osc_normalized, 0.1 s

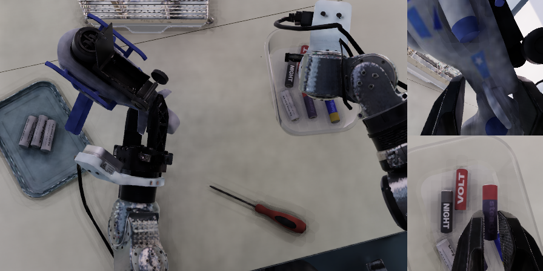R 377 -201 51, 44 -34 -83, -40 -90 16, 13. L 351 65 115, 89 -31 34, -46 -58 67, 40. Camera 87 50 700, 33 -7 -94, -22 -98 0

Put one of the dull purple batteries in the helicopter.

[-0.006, 0.075, 0.060, 0.032, -0.031, 0.114, 1.00, 0.000, 0.000, 0.000, 0.000, 0.000, 0.000, 1.00]
